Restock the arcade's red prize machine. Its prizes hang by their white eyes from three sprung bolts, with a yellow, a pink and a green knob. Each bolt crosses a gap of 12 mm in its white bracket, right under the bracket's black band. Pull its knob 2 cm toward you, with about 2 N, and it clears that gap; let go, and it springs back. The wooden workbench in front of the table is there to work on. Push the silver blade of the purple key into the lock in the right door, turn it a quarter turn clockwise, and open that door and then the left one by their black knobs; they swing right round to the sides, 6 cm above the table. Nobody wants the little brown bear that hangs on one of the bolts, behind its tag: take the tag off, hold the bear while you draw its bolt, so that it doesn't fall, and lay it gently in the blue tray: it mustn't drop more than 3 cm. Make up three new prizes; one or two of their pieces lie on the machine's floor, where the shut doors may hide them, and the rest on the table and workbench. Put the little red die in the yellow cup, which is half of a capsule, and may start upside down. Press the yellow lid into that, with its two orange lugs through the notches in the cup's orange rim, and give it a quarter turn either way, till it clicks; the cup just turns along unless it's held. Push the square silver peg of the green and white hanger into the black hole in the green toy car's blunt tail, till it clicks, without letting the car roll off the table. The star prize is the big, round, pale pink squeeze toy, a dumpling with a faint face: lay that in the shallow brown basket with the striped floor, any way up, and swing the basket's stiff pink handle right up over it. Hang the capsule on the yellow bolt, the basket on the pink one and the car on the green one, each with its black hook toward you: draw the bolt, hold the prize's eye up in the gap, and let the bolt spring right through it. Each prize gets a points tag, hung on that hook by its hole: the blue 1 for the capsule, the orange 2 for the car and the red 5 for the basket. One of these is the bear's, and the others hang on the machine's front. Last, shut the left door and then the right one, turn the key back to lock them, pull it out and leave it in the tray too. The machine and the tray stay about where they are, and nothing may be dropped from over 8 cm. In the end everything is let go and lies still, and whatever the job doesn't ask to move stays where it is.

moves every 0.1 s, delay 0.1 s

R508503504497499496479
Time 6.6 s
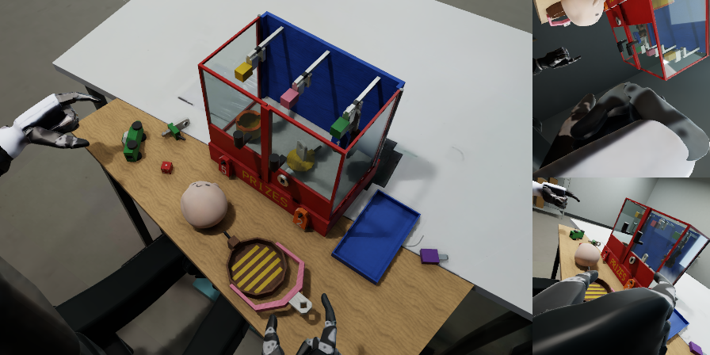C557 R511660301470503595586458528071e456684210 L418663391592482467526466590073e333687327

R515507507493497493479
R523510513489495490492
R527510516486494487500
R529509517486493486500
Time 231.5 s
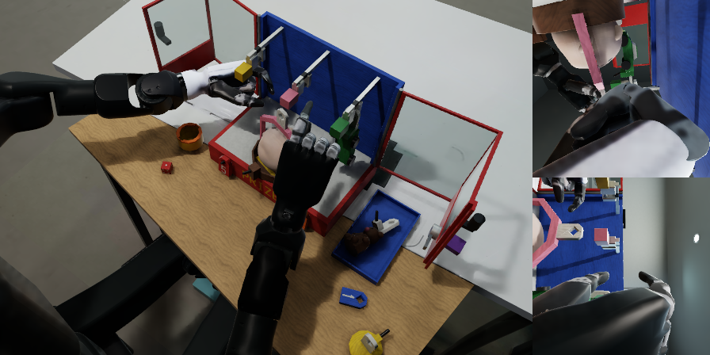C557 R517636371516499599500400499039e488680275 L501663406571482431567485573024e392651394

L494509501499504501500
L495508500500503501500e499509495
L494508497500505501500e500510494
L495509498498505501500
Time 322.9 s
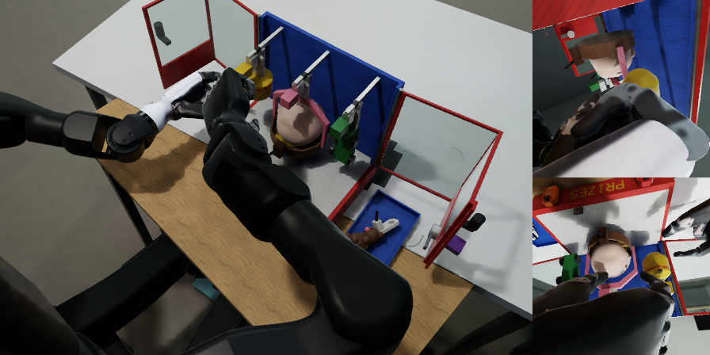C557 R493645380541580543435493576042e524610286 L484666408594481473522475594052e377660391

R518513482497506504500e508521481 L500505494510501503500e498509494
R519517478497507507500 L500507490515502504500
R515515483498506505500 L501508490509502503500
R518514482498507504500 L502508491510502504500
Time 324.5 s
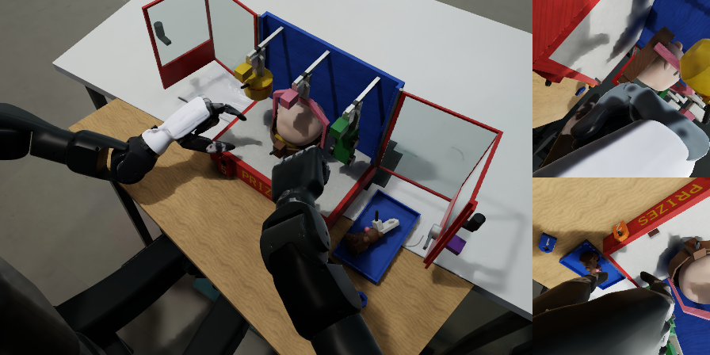C557 R518663352528594520470489595042e530630258 L486673391590523462541425551052e379664387

R518514477498508505500e497518477 L507503487515503503500e505504496
R512514482498505504500 L506501491511502502500e503507494
R514517479497506505500 L506502491510501502500
R517517476497509506500 L506506487515501504500
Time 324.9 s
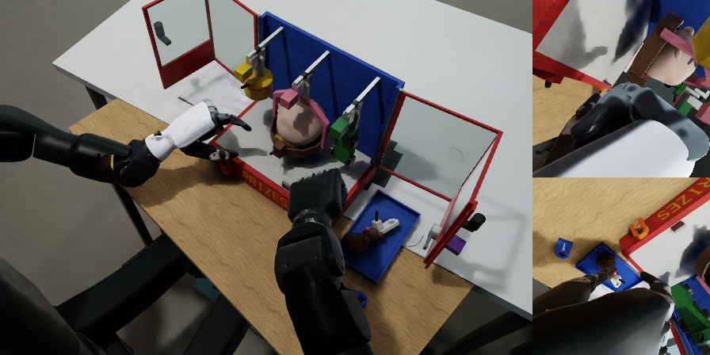C557 R523668345524596516478489597042e529634250 L488674387587533464545418536052e380665387

R515510482499507503500e496512483 L506504490510501503500
R515513480498507504500e495514482 L507502489510502503500e504506495
R518517476498509506500 L509500487516502503500e505508493
R512516481497506504500 L506501492509500501500
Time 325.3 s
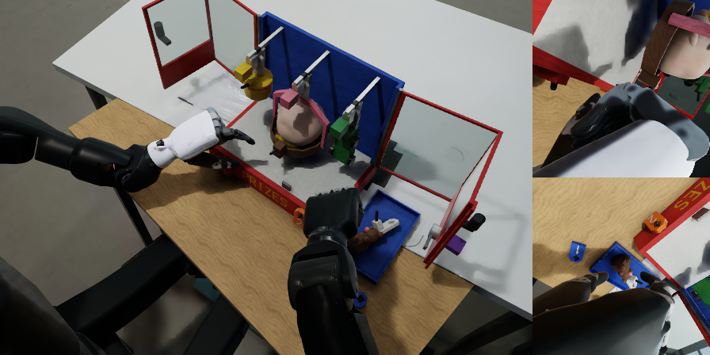C557 R529671338520597513489490599042e528637244 L490676383584545470551416518052e381666386

R515514479498507503500 L506505490509501503500
R518514476498509505500 L508505487515501504500
R515510482499507503500e494511485 L506503491509500502500e501514487
R515513480498507503500e492513484 L506504490508500502500
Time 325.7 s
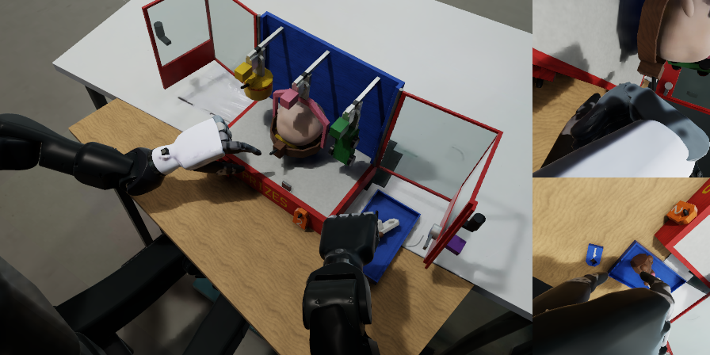C557 R535676330515599508499492600042e527639238 L493677378582553477554416501052e383668384

R516517476498509506500 L507507487514501504500
R511515480498506505500 L507504490509501503500
R514513479498507503500 L508503490510500502500e505509490
R517514475498509504500 L509504488516500503500e507509490
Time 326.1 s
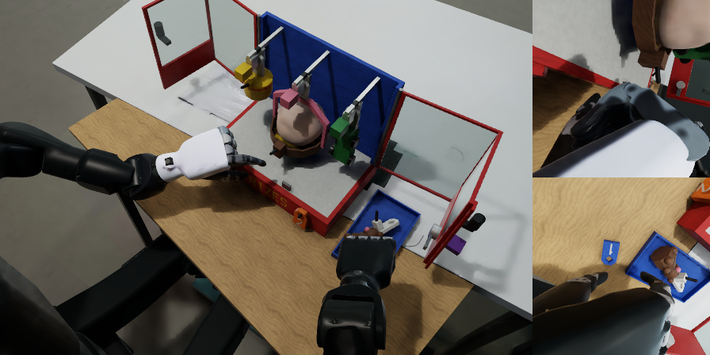C557 R540681323510599505509494599042e525642232 L495679374579559486558420486052e384671381

R514510482499507503500e493509488 L507504490508500502500
R514512479498507503500e492511487 L507505490509501502500
R515515476499509505500 L509506488516501504500
R514517475498508505500 L512506485518501504500e511508489
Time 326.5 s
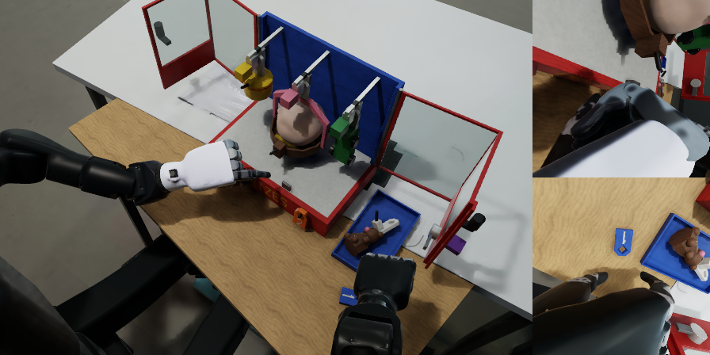C557 R546684315505600503520496598042e523643227 L496682370576565497562427472052e386673379

R512514478498507504500 L514502485518500503500e512509487
R508507488499504501500 L513504485516499503500
R503503496 L512508483517500504500
Re496508500 L512507483518501503500
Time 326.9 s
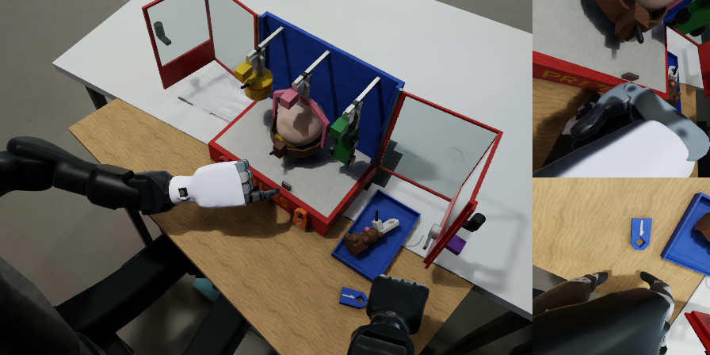C557 R549688309501600501527499596042e521644223 L500685365572568516566441453052e390675376

Re496509501 L514503485518501502500e513508486
R499502501 L514501486518500503500e512511483
R498503500 L513504485516499503500
L512509483517500504500
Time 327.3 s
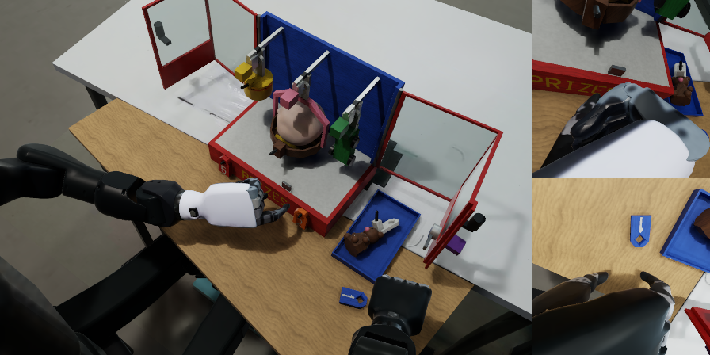C557 R549688309501600501528499596042e520646223 L505687360569563535568460439052e395676372

L512507484517500503500e513507486
L509502489510501502500e507509485
L508500492506500501500
Re497507501 L506504492508500501500
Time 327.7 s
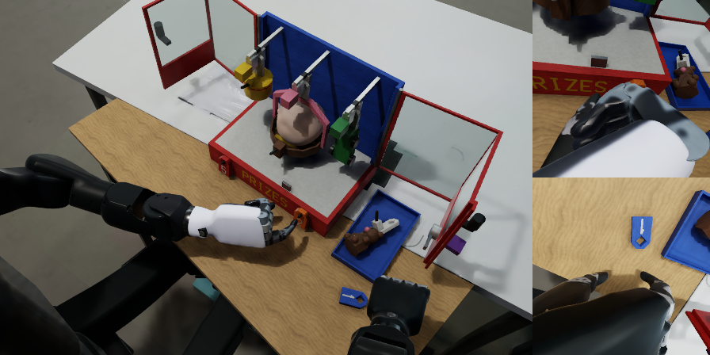C557 R549688309501600501528499596042e520646223 L508689356567558547569476432052e398678368

Re497508501 L506504492509499502500
L507503492508500502500
L507501492508500501500e507503491
L507501494508500501500e507503491
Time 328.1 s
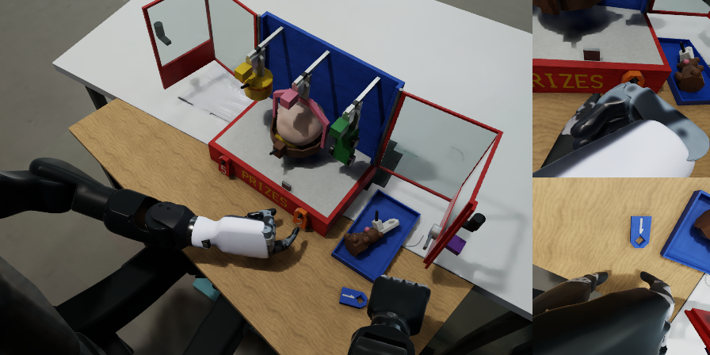C557 R549688309501600501528498596042e520648223 L509693353564553555570487430052e400679366

L507501493506500501500
L505501496504500501500
L503499497
L502498499
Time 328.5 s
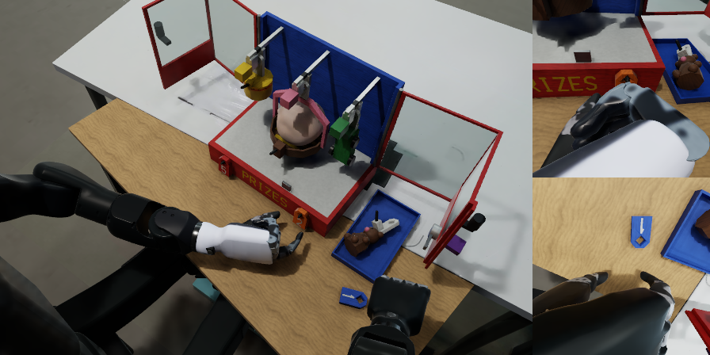C557 R549688309501600501528499596042e519648223 L511693352563550559571494429052e402679364

L502498499
L502498499
L502499499
hold
hold
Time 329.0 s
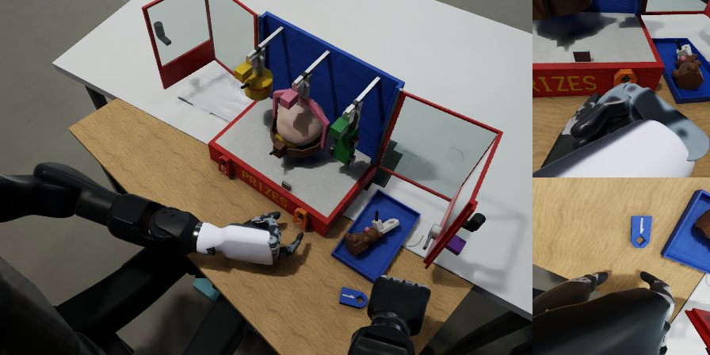C557 R549688309501600501528499596043e519648223 L511693351563550559571494430052e402679364

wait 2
R493503509 L504502502
R485506517 L507505505
R475508526 L509506506
R473507528 L509506505
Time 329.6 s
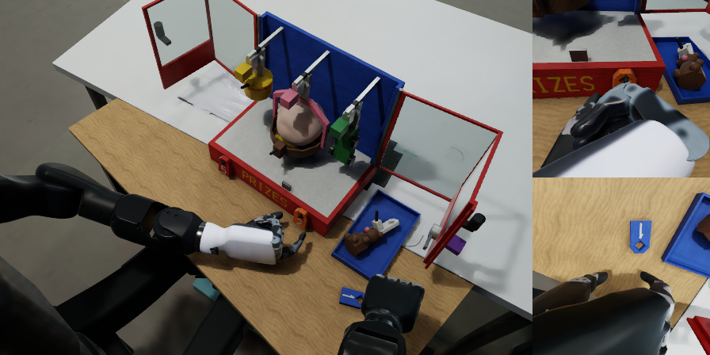C557 R547691311502600499529500596043e519651226 L513695352563550559570495429052e403679364

R479503523e491522520 L507504504
R485507517e488524516 L507503504
R487512514 L506502504
R488514509 L505502503
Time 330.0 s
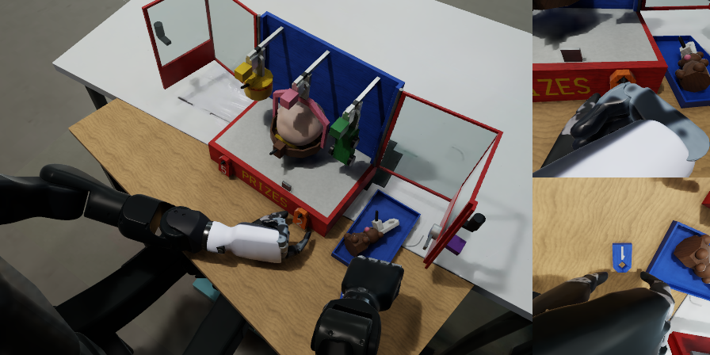C557 R541692319503600501528498596043e516658233 L515697354563550559570495429052e406679363

R493513504 L504501502
R497511502e490514503 L503501502
R499510501e489514503 L503500502
R496511501 L502500502
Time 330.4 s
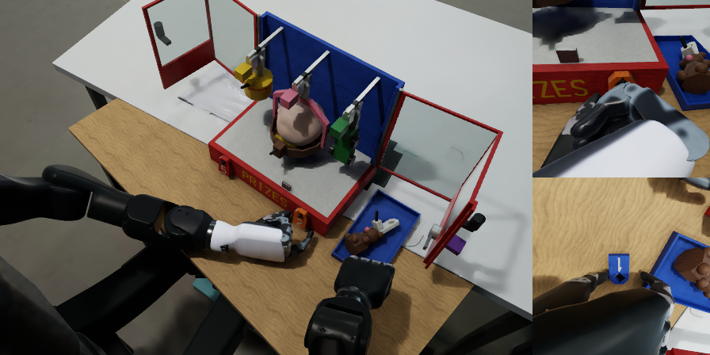C557 R540696320503600501528498596043e514662235 L517698355563550560570495429052e407678362

R497508500 L502499501
R499506501 L502500502
R500506501 L503501503
R499507501 L503501503
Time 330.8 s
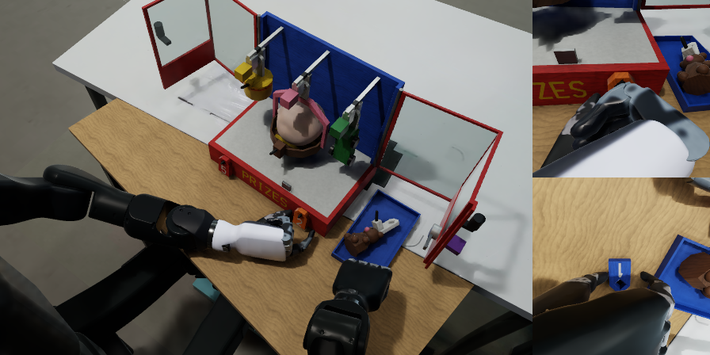C557 R539699320501600501528499596043e512665235 L517698355563550559570495429052e408678362

R499504501e494507501 L502500502e501503495
R498502501e495506501 L501500503e500503496
R498501501 L501499503
L501499503
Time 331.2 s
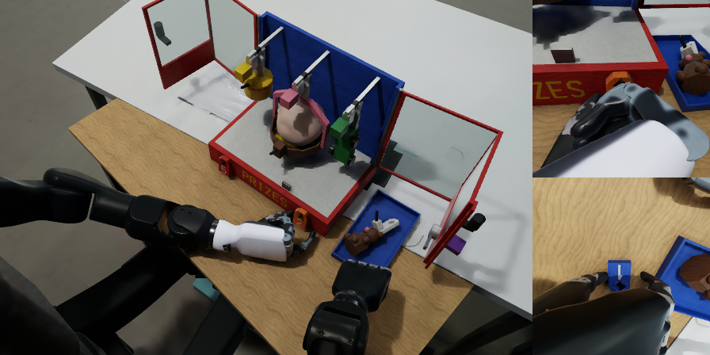C557 R539700320502600501528499596043e510666236 L518699355564550559570494429052e408679361

L501499503
L501499503
L501499503
L501499503
L500499503
L500499503
L501499503
L501499503
L500499503
R500500500500500501460 L500499503500499499460
R500500500500500501460 L501499503500499499460
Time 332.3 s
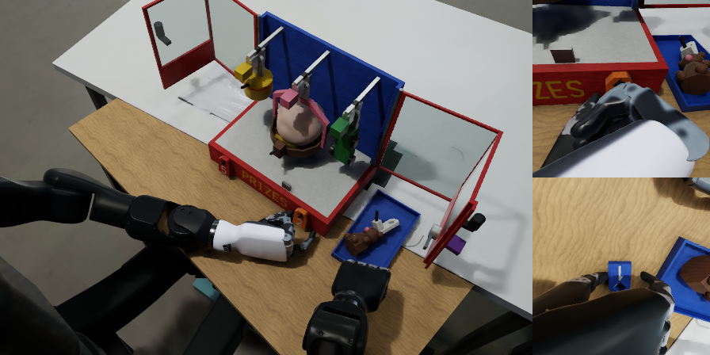C557 R539700320501600501528499596035e510666236 L518699355564550559570494429040e408679361

R500500500500500500477 L500500501500500500475
R500500500500500500477 L500500501500500500475
R500500500500500500477 L500499501500500500475
hold
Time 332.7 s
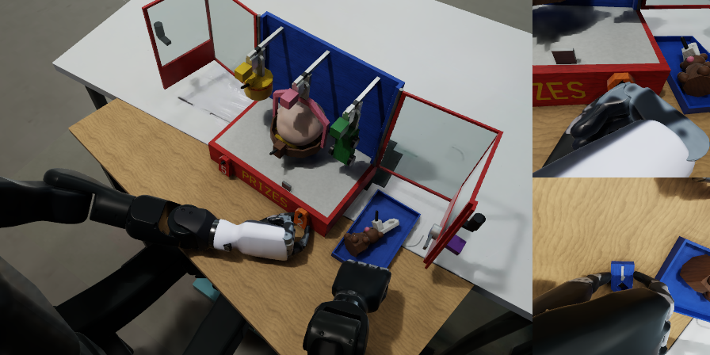C557 R539700320501600501528499596028e510666235 L518699356564550559570494429029e408679361

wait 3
R500487500 L499497498
R500474500501500499490 L498496497
R500473502504495493490 L496495494
R501477504506491487490 L494496493
R499485502505489485490 L493497490
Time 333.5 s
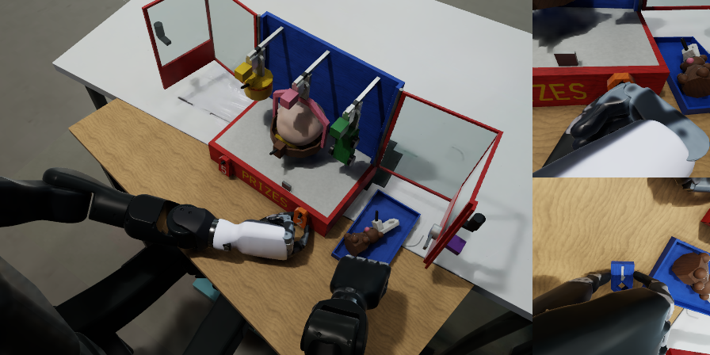C557 R538693321506600504524494597028e511665234 L517698355563550559571495430029e407679361

R496490500505489485490 L492497488
R495493499505489486490 L490498486
R494493498504489486490 L488499483
R494494498504489486490 L486501481
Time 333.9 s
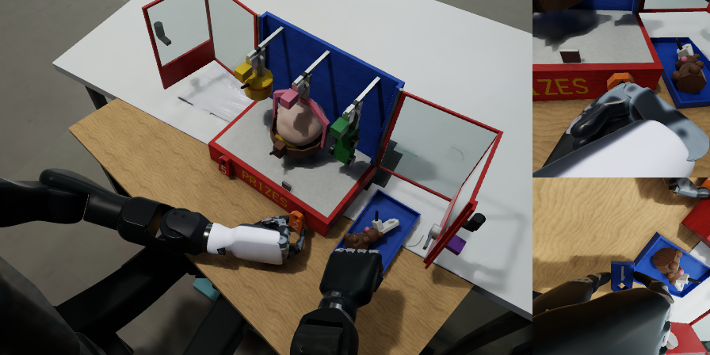C557 R538687323527595515506482598028e511664229 L515695352563549560571494430029e405680361

R494493499504489486490 L485504480
R494494499504490486490 L490497488497501502490
R494493499504490486490 L497484497495501502490e502490515
R492494499504489486490 L504472506497501501490e508483521
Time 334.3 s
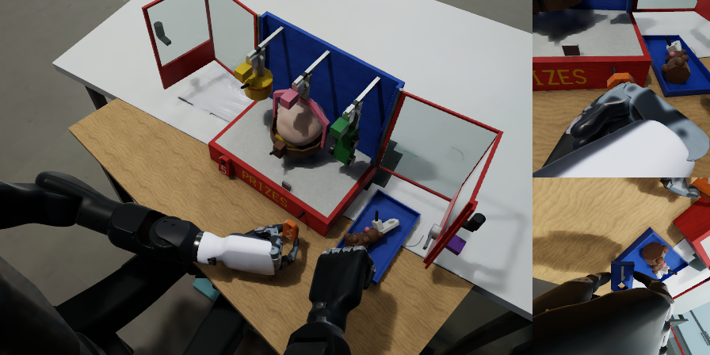C557 R536683324544586527487476596028e509663224 L511693346563552558570493429029e403681361

R493494499504489485490 L509464512500501500490
R493494498504489486490 L511462514
R493494498503490486490 L511463514500500500490
R494494498503490486490 L511465513499500501490
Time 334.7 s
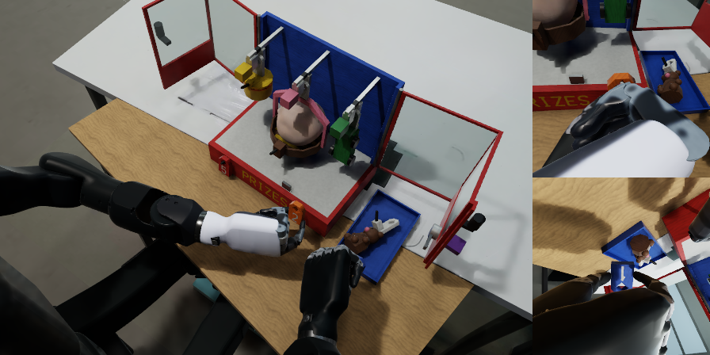C557 R534679324556572540467475591028e508662219 L515681351563554556570492429029e407675368

R493493499504489486490e503491491 L511464513
R495493499504490486490e503490492 L510463513500501500490
R496492498503491485490 L510464514500500501490e514468521
R495491499503491485490 L511465515500500501490e514465522
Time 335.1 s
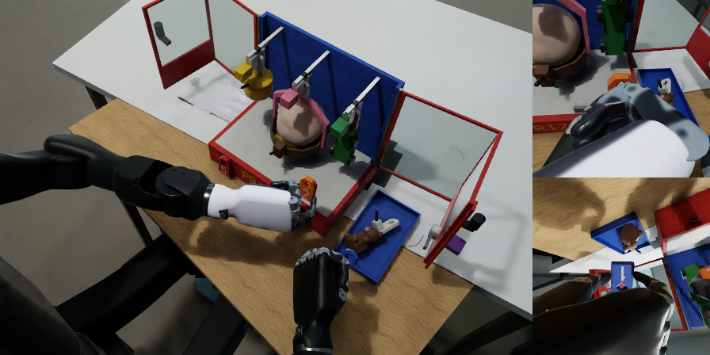C557 R531675325563556553449478583028e509660216 L519668356561558554570491430029e412667373

R495492499503491487490 L511467515501500500490
R497496499502494492490 L507478511
R497495499503494490490 L507489511501499502490
R495492500504492487490 L507495512501500503490e507476512
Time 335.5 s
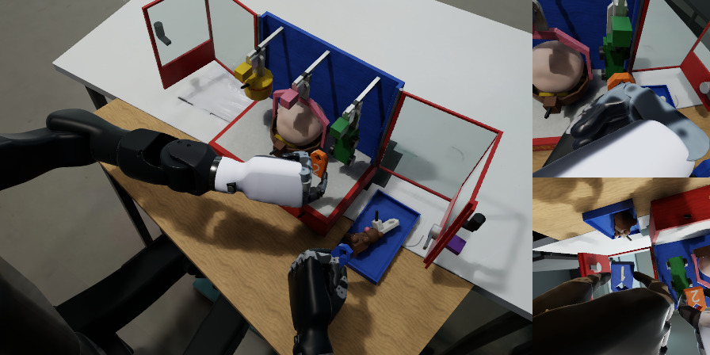C557 R529671325565542563437485576028e509658215 L522657360561558554570491430029e416657379

R497496499502494492490 L505496509e505477512
R498496499501495493490 L505495510
R496494499502494490490 L506499509
R496494500502494491490 L505502509
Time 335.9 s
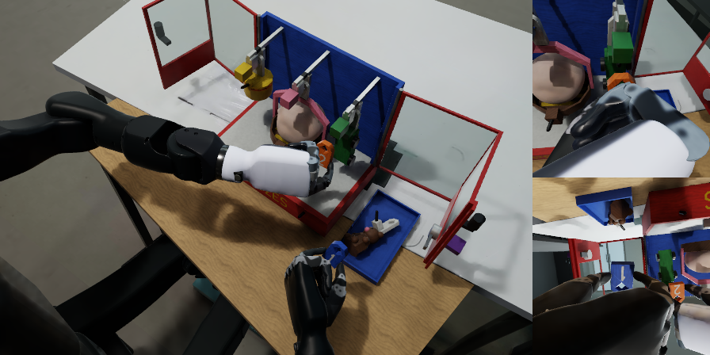C557 R527669325564531570429492569028e509657214 L525655364561558554571492430029e418651382

R498497500501496495490 L503503505
R499497499501497496490 L503503504e502491503
R498496500502497495490 L504502504e503490504
R498496500502497494490e498503500 L504501506
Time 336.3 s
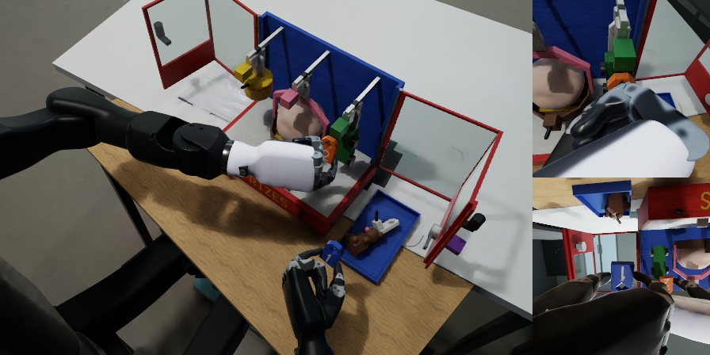C557 R526668324563525574424496565028e510656214 L527655366560559554571492430029e419649382

R498497500501497495490 L504501507
R500497500 L502501504
L500501502
hold
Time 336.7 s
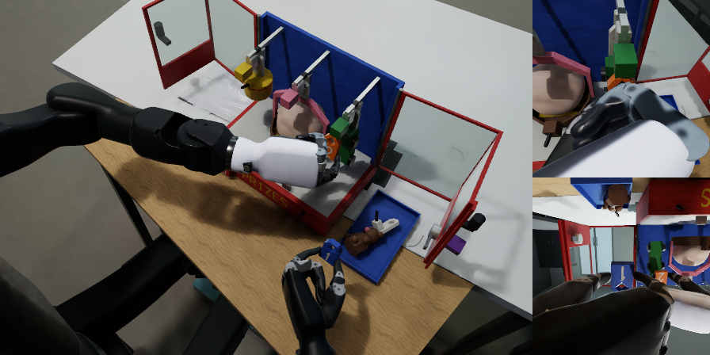C557 R525667324562520576422500563028e510656214 L528655367560559554571493430029e420647383

hold
L503501502
L507501504
L507502505
L506503504
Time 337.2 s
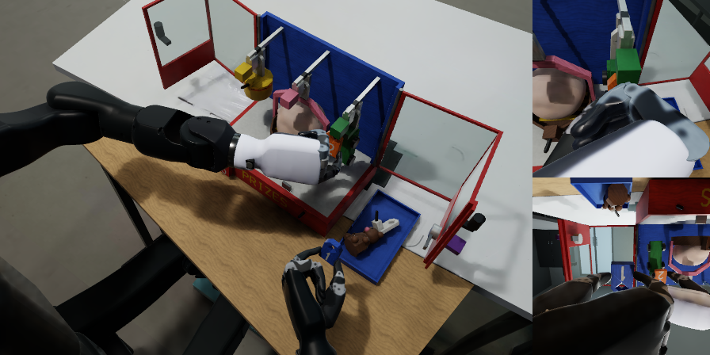C557 R525667324562520576422500563028e510656214 L529656369560558555571493430029e420646383

L505504503
L503503504
L503502505
L504503505
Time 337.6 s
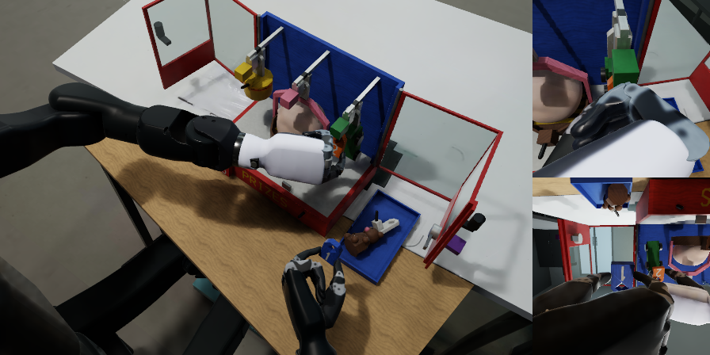C557 R525667324562520576422500563028e510656214 L531657370560559554570493429029e422646382

L504503505
L502501504
L501500502
hold
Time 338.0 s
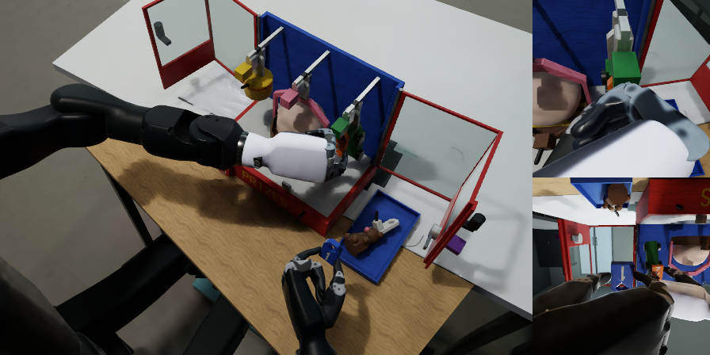C557 R525667324562520576422500563028e510656214 L532657371560559554570492429029e422646381

L500502500
L499503500
L499503500
L500502500
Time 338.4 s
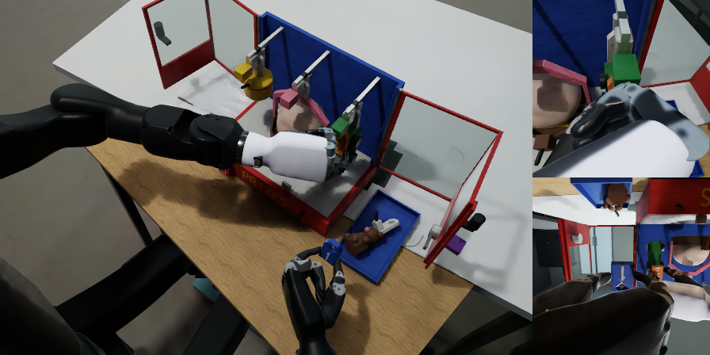C557 R525667324562520576422500563028e510656214 L532657371560559554571492430029e422646381

hold
hold
hold
hold
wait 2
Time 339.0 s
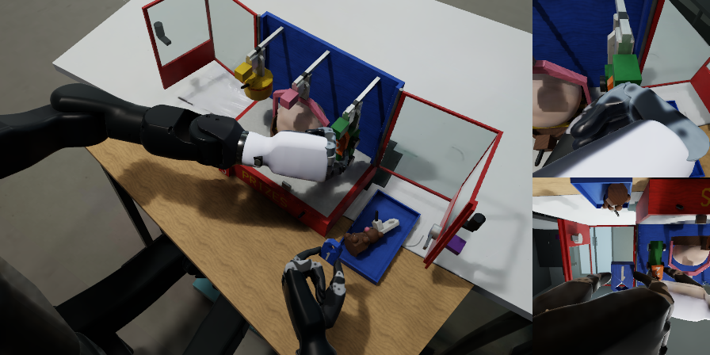C557 R525667324562520576422500563028e510656214 L532657371560559554571492430029e422646381

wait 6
L500500500500500500521
L500500500500500500521
L500500500500500500513
L500500500500500500505
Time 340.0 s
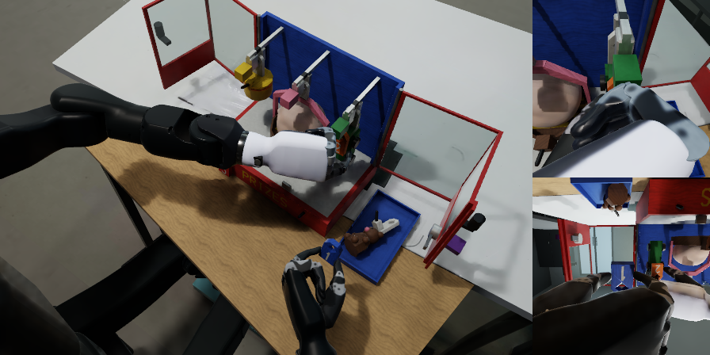C557 R525667324562520576422500563028e510656214 L532657371560559554571492430039e422646381

hold
hold
hold
hold
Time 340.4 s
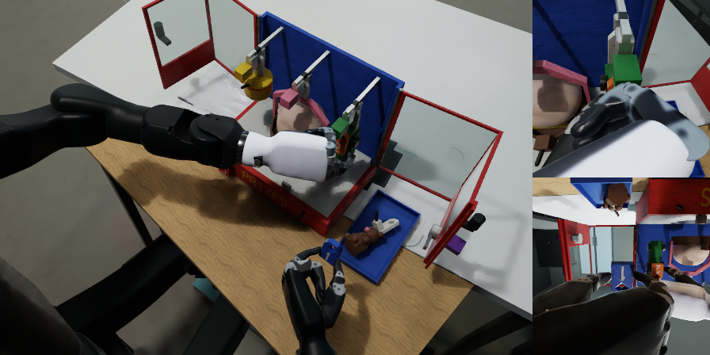C557 R525667324562520576422500563028e510656214 L532657371560559554571492430039e422646381

hold
hold
hold
hold
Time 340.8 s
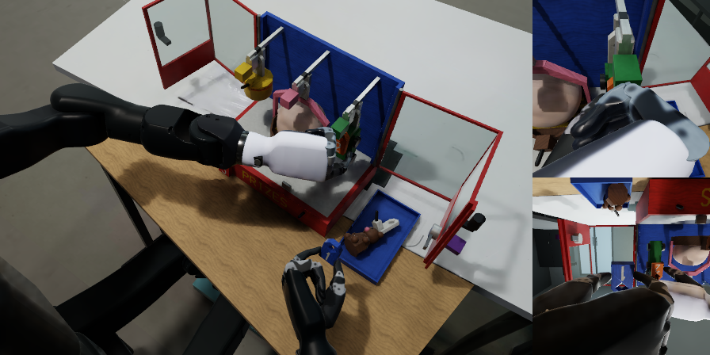C557 R525667324562520576422500563028e510656214 L532657371560559554571492430039e422646381

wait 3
L496497497500500500506
L493494493500500500506
L488488488
L484485486
L474490489
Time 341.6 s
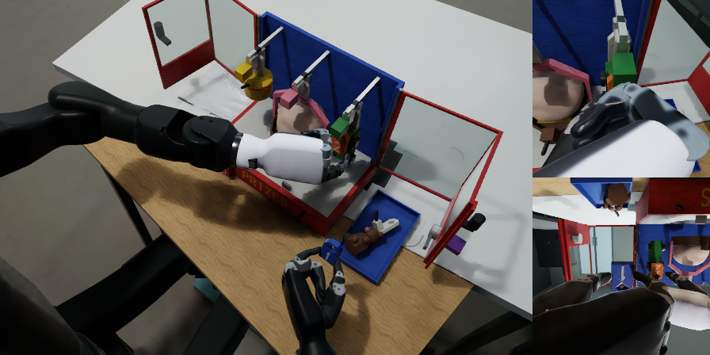C557 R525667324562520576422500563028e510656214 L529654368560558555571493430041e420646383

Re496506500 L466498494500502498500
Re495506500 L475504500
L475515509500499500500
R498503500 L471520510501499499500
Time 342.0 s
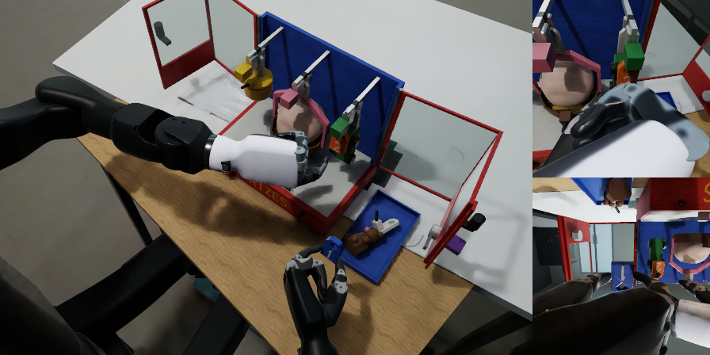C557 R526666325562519576422500563028e509657214 L520651365563556554569491428041e413647387

L470523509501500499500
R493500510 L470526511e468511509
R487498520501499500490 L468526512500500500500e466510508
R485496522 L471523511
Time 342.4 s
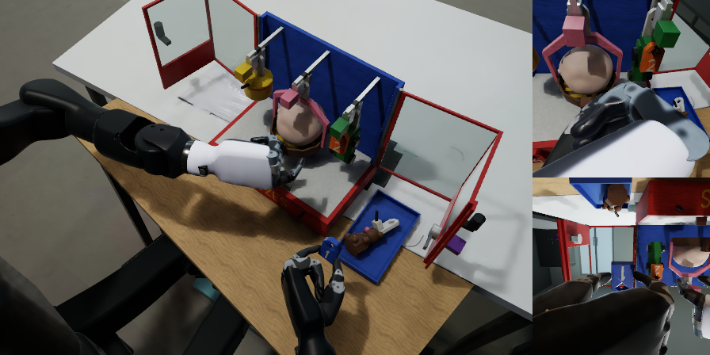C557 R524667326562521576422501563028e509659215 L510658369565553554569490428041e403652390

R483493527 L471523511501499501500
R481493531502499499490 L472522510
R477491535503497499490 L471523509501500500500
R483492525502498500490 L479518507
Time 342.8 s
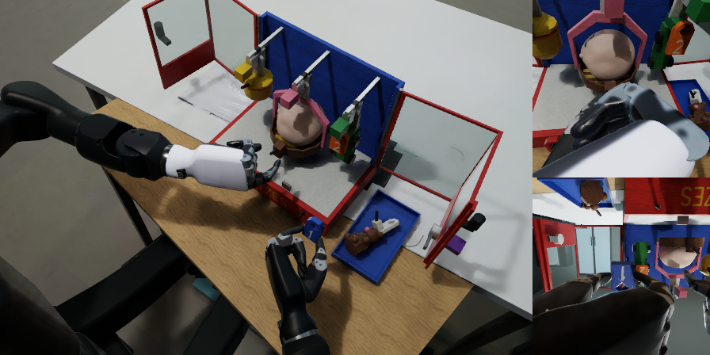C557 R518667336561520577422501562028e509663223 L500664373565551556569491428041e393655391

R483492525 L479519507
R481493529 L476518507
R477492534502498500490 L471521508501499500500e468515494
R482491524503498500490 L479518507e475515493
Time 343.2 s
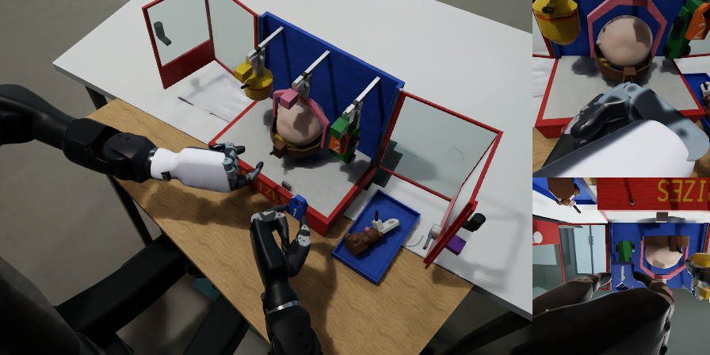C557 R512666346561520577421501562028e509667233 L492670375566550556568491428041e384658392

R483491524 L479520506
R482493528e504500530 L476520506
R476492533e504498537 L472522509501498501500
R483491524 L479518507e476513490
